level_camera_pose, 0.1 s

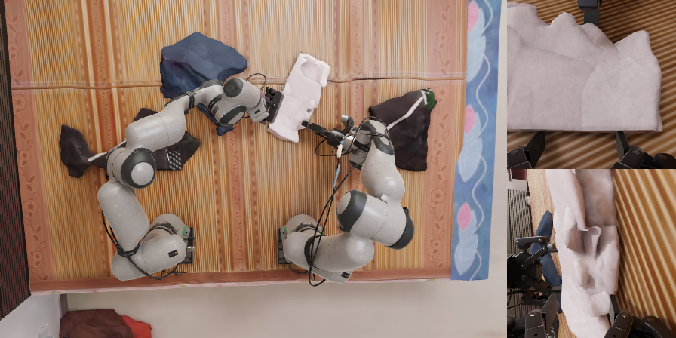R 273 1552 -9, -80 46 38, 41 89 -20, 62. L 139 1581 54, 47 87 -18, -36 0 -93, 81. Camera 1603, 4 99 -12, 100 -4 0
R568888248420546538541589480062 L535895263547587482464500407081

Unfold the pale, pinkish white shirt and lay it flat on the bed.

R569887248420545538541589480062 L535895263547587482464500407080
